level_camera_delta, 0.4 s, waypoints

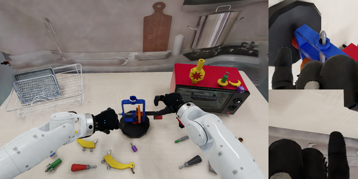R 88 557 405, -70 71 5, -3 5 -100, 31, tips -10 -133 194, -1 -177 190, -4 -127 90, 6 -125 86, 10 -127 69. L -115 609 347, -5 96 26, 88 -8 47, 41, tips -34 133 191, -27 180 186, -11 134 94, -1 132 79, 10 126 67. Camera 697, -2 72 69, 100 3 0

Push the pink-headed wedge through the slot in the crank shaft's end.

R502501500500501500502t500500500i500500500 L458517519483479492498t500500500i500500500r500500500
